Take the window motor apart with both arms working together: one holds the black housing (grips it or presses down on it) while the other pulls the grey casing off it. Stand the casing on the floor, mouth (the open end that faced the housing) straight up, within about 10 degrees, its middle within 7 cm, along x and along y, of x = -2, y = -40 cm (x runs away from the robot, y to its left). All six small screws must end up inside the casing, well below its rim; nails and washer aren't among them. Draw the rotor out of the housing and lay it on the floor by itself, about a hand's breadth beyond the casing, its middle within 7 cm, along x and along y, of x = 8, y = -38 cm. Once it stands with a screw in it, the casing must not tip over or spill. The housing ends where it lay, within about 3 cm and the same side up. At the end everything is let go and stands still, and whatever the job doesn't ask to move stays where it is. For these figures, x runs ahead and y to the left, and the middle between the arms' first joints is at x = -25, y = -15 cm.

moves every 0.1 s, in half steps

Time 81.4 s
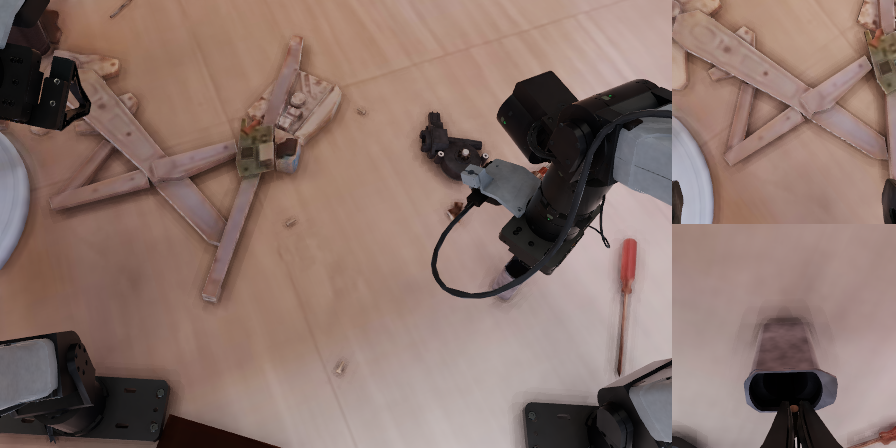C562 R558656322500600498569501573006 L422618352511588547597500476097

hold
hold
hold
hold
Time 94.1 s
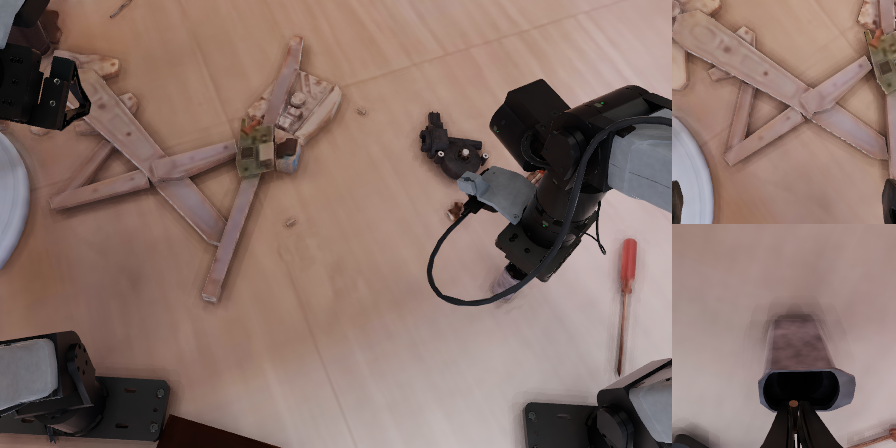C562 R557657320501600496569502572006 L422618352511588547597500476097

R495492508504500504495
R494494506
R494494504
R496494504
R496494504
R496494504
R496496504
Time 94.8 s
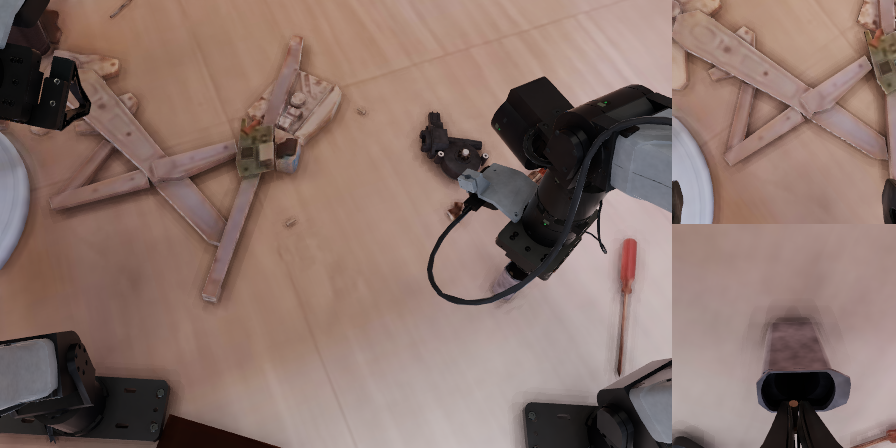C562 R557656321501600498569501572006 L422618352511588547597500476097

R496496504
R496498502
hold
hold
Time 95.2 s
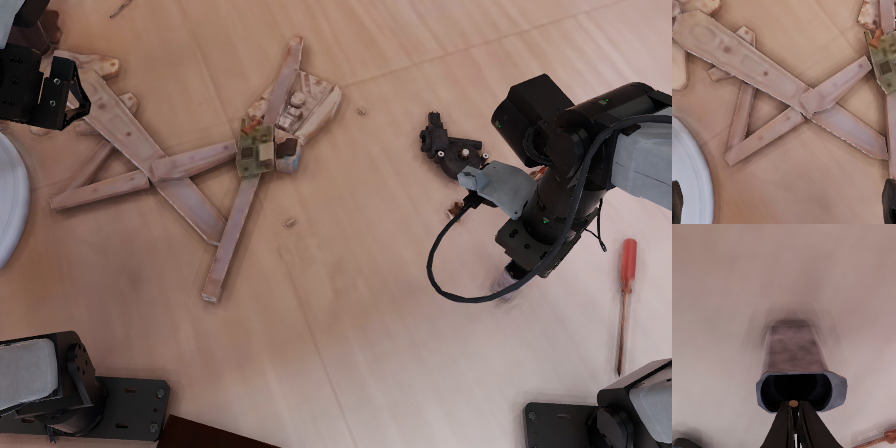C562 R556656322500600498569501572006 L422618352511588547597500476097

hold
R500510500
R500518500500502500495
R500524498
R505530490494502498495
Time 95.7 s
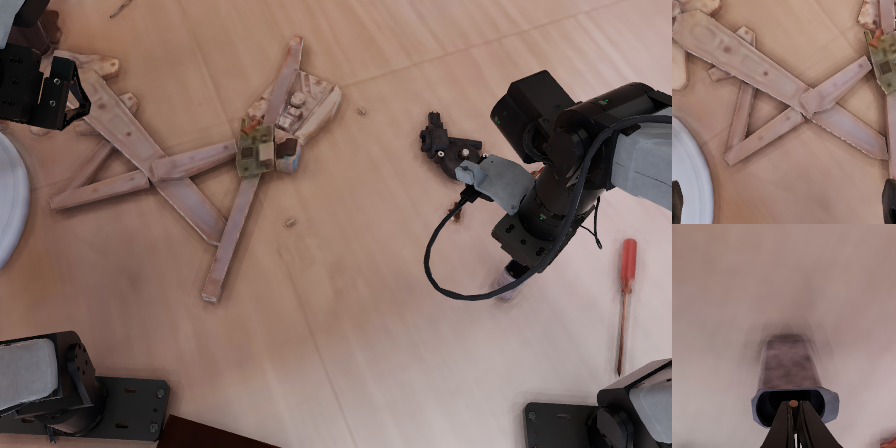C562 R555656324498600502569500572006 L422618352511588547597500476097

R509530481492502497495
R511528479490502495495
R509524481492502495514
R509522483492502497508
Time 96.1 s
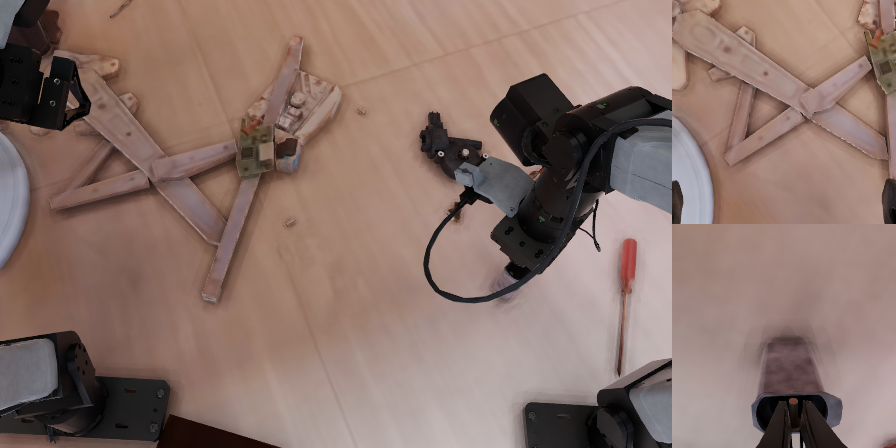C562 R555657324498600502569500572012 L422618352511588547597500476097

R509522483492502495500
R509522481492502495500
R507518485492502497500
R505512492496502496500
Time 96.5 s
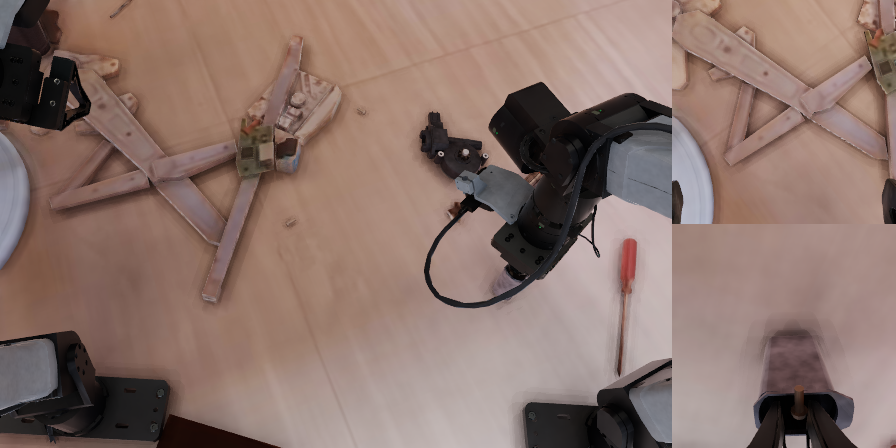C562 R556659322499600499570501572014 L422618352511588547597500476097

R504506496
R494480502500496500500
R484456507500490500500
R458458523502474500509
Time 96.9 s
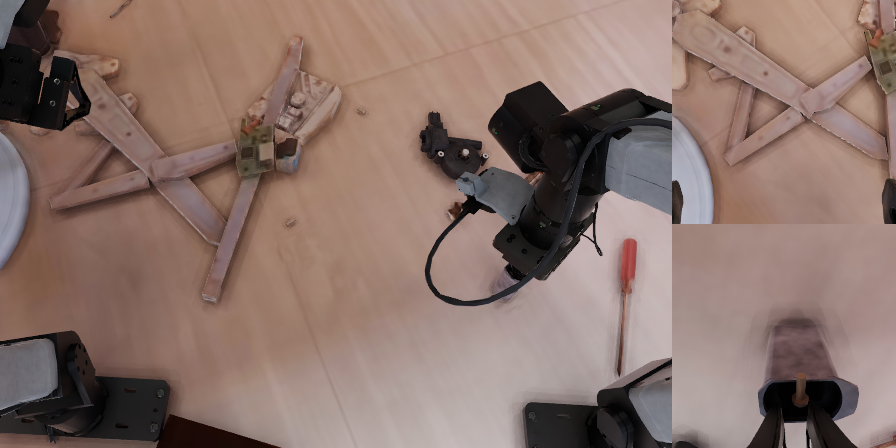C562 R556657321501600496569502572016 L422618352511588547597500476097

R430468537506460504509
R419486538504450502513
R416490536504448502509
R415490538506446504506
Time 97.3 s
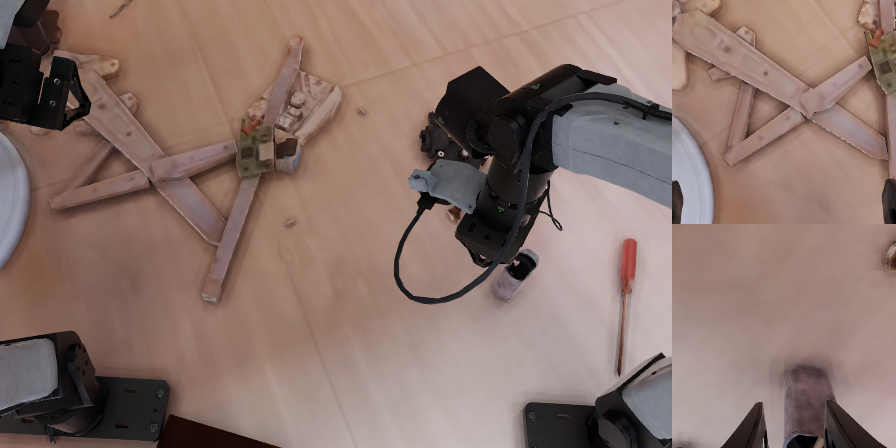C562 R544657326502600496551503586030 L422618352511588547597500476097

R417490538508444505500
R417494538508442503500
R416494536506442504500
R414496536506440504500
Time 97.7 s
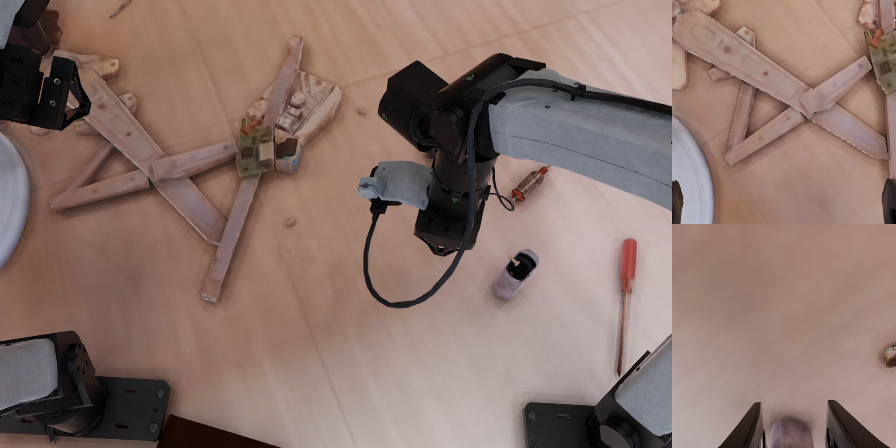C562 R531658330502600497526503596032 L422618352511588547597500476097

R412498536506440504500
R410498537506438504500
R410500535506438504500
R410498535506438504500
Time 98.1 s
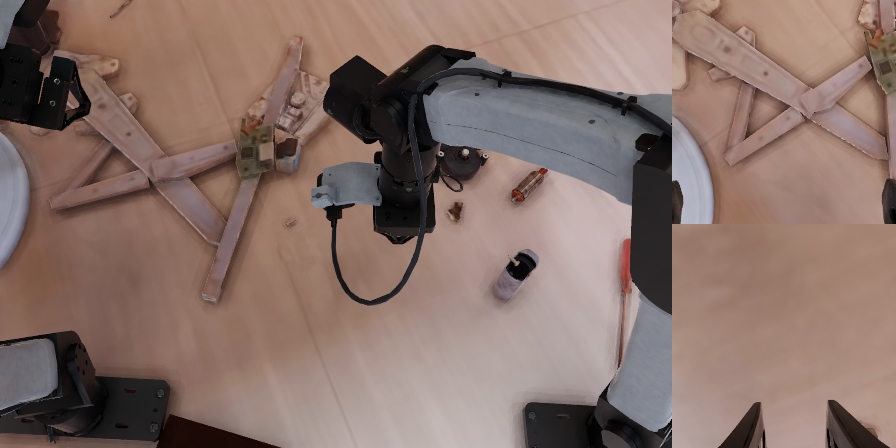C562 R518660335501600498498502600032 L422618352511588547597500476097

R412498532506438504500
R414500530506438502500
R414500528504438502500
R416502526504438500500
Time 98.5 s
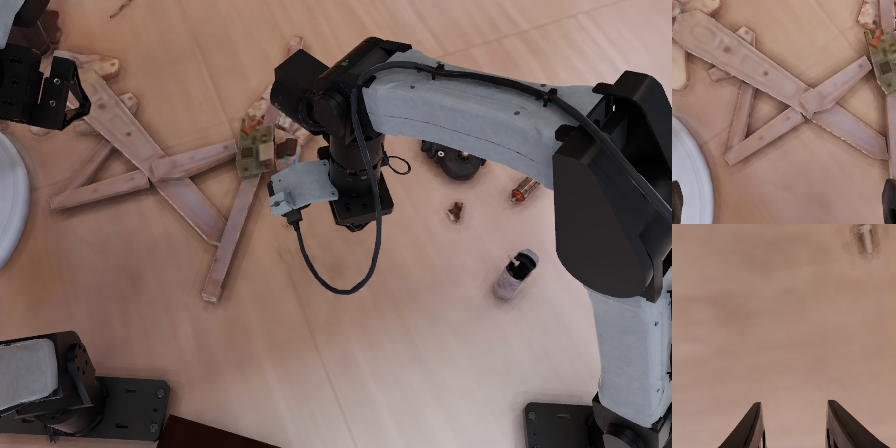C562 R504662341499600499470500595032 L422618352511588547597500476097

R416502526504438500500
R416502526504436500500
R414504526504436502500
R423514524504442502500
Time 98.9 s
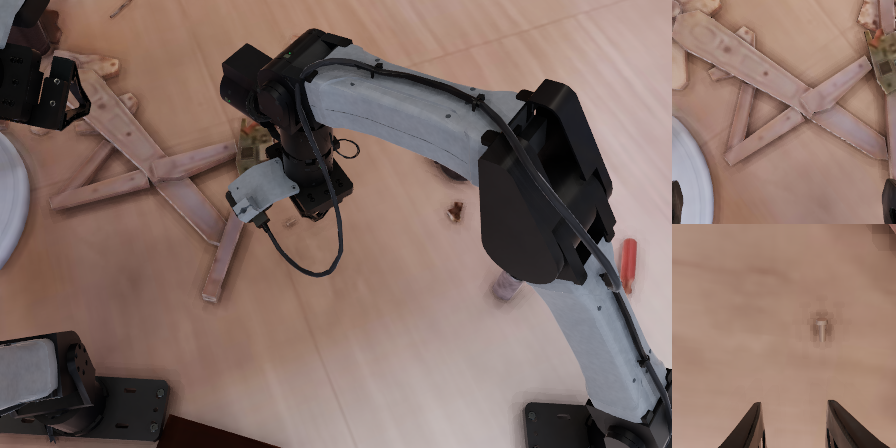C562 R490664345499600500445500583032 L422618352511588547597500476097

R439524518504450502500
R461520509502464500500
R478522502502476500500
R486520499502486500500
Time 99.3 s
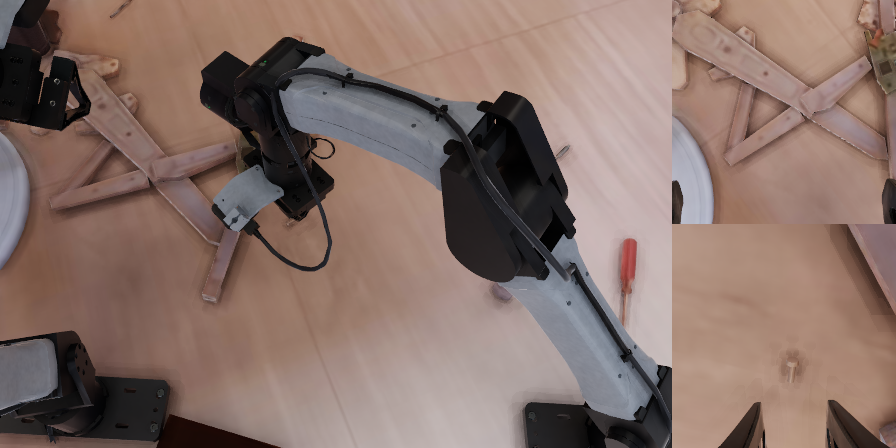C562 R485668348499600500433499574032 L422618352511588547597500476097

R492524497502490500500
R495532492500492498500
R499528490498492496500
R499522490500492496500
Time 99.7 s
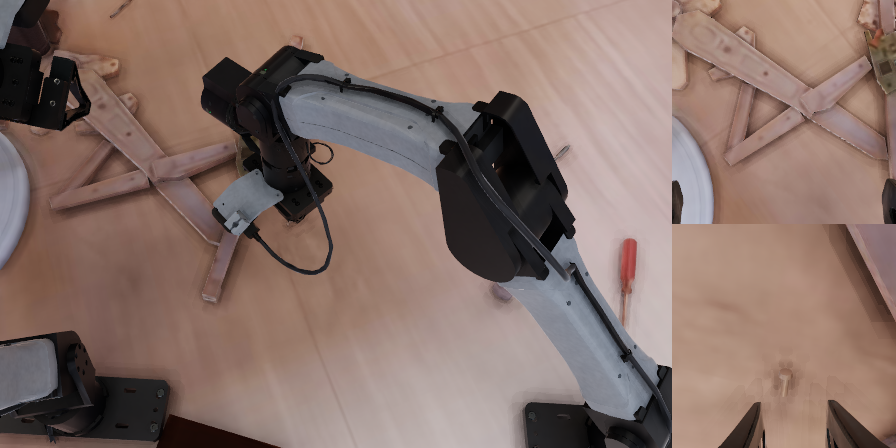C562 R485671348498600501432498573032 L422618352511588547597500476097

R497524492500492496500
R499528490500494496500
R497528492500494496500
R501526490498494496500
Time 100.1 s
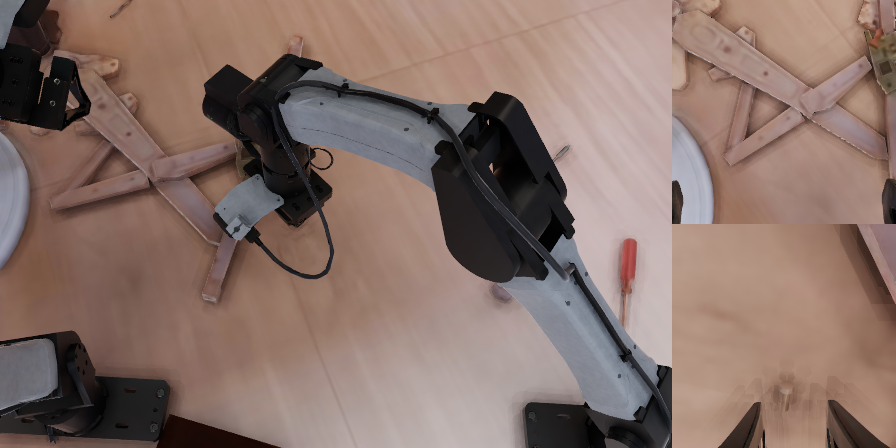C562 R485674348498600501432498573032 L422618352511588547597500476097

R499520492500494496500
R499516492500494496500
R497512492500494496500
R497512492500494496500
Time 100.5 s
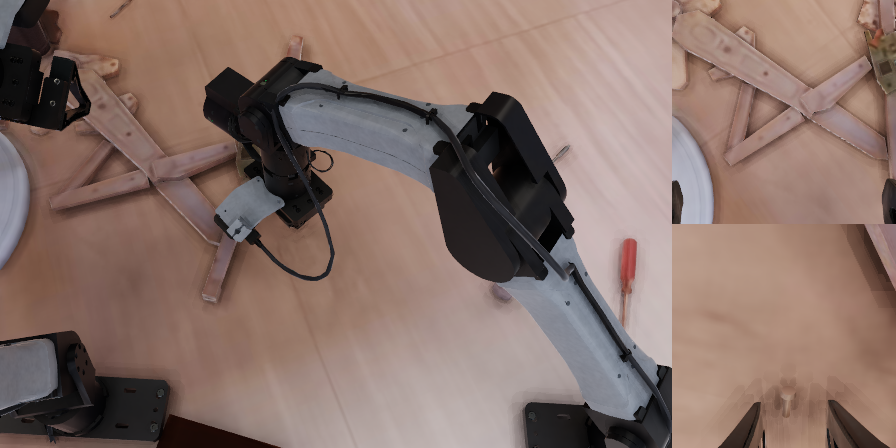C562 R485675348498600501432498573032 L422618352511588547597500476097

R497512492500494496500
R500510494500494496500
R500504498
hold
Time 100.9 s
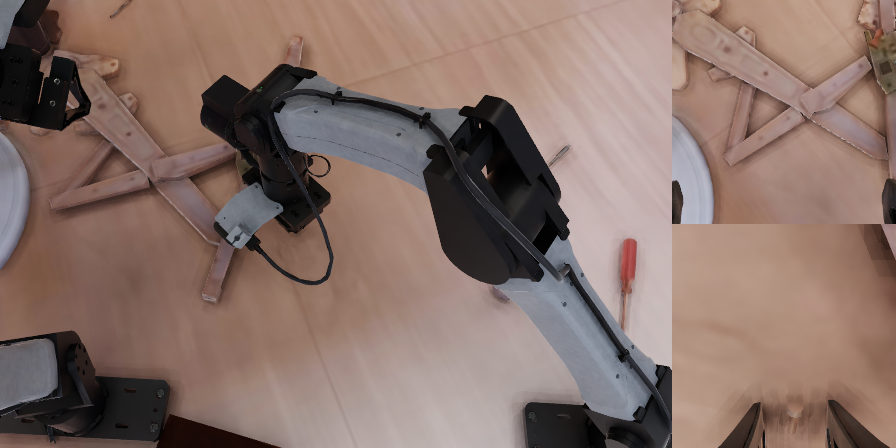C562 R484676347499600501430499571032 L422618352511588547597500476097

hold
hold
R500498502500500500468
R498498502500500502468
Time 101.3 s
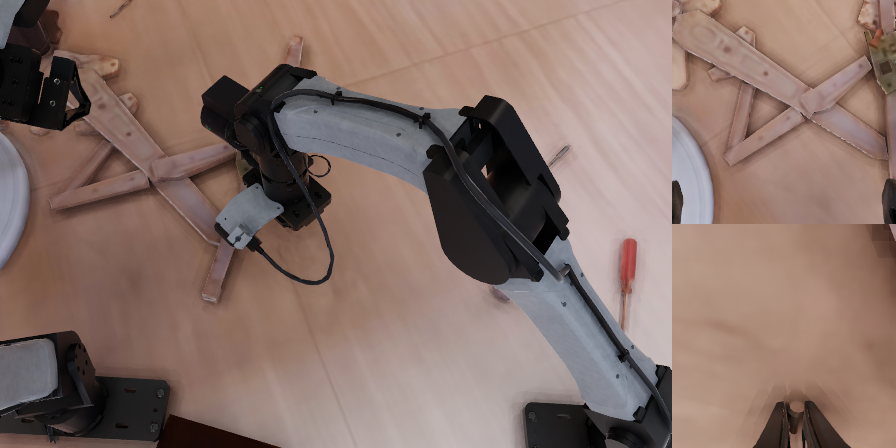C562 R485676346500600500430500571008 L422618352511588547597500476097

R498498502500502502490
R498498502500502502495
R498498502500502502495
R498498502500502502495
R498470502
R498442502
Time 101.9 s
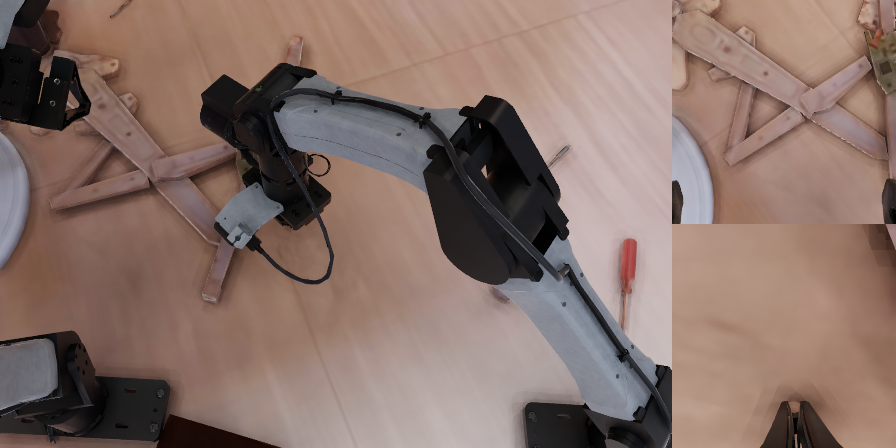C562 R485675346500600500430500571006 L422618352511588547597500476097

R512428499500512502495
R526430496502522504495
R553438486502536504495
R571434479504546506495
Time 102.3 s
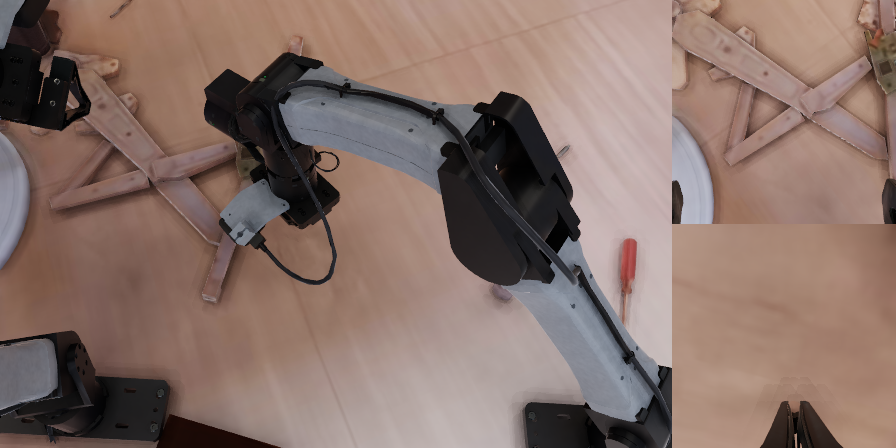C562 R490670343504600498436504577006 L422618352511588547597500476097

R577432482507554508495
R581438486507558508495
R583448486504560506495
R585454482502560506495
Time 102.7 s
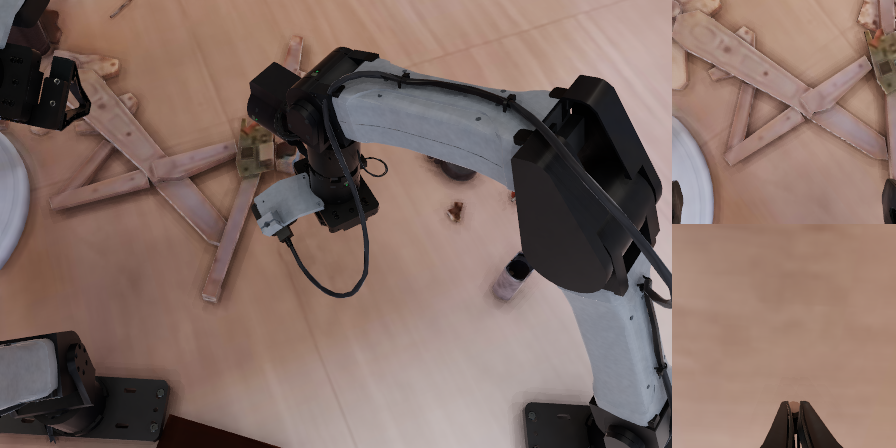C562 R502665339503600498458503591006 L422618352511588547597500476097

R583456482504560506495
R583456480504560506495
R581456480504560506495
R583458480504562506495
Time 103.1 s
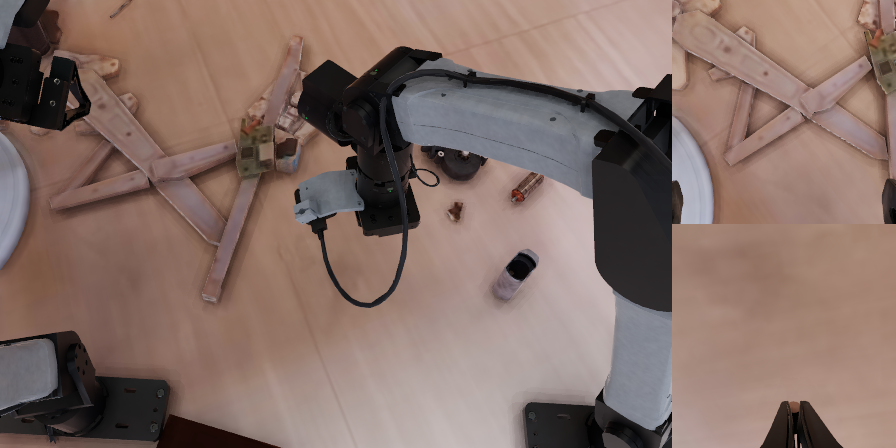C562 R516661335503600497485503599006 L422618352511588547597500476097

R583462480504562506495
R581464478504560506495
R581466478504560506495
R581470476504560504495
